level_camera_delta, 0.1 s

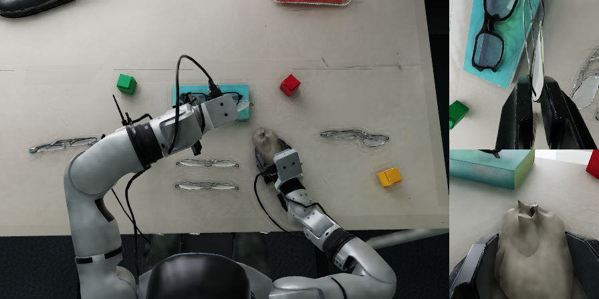R 112 851 164, -37 36 85, 92 1 40, 54. L -43 754 197, 12 95 28, 38 21 -90, 7. Camera 861, 1 98 18, 100 -1 0

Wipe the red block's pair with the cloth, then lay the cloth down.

R498472499499500500489 L500500500500500500493
